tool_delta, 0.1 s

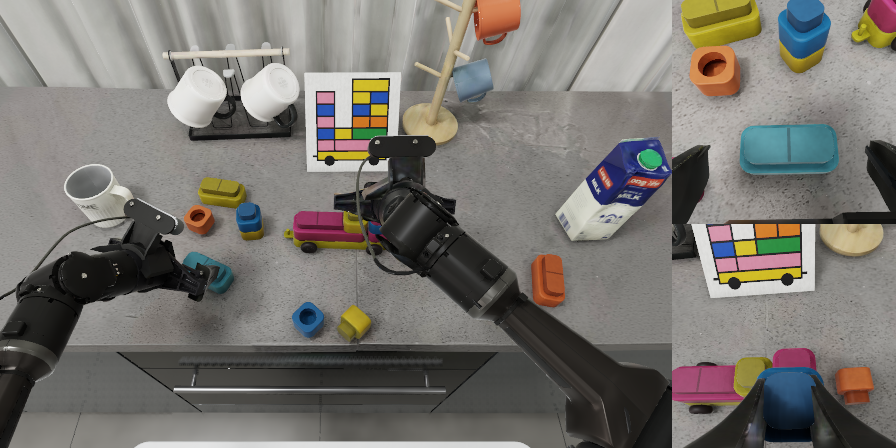R 82 501 379, 0 70 71, 100 3 -3, 25. L -231 601 322, 28 77 57, 90 0 -44, 90. Camera 697, 1 84 55, 100 -1 0

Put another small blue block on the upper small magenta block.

R495502515497499498475 L500500500500500500501
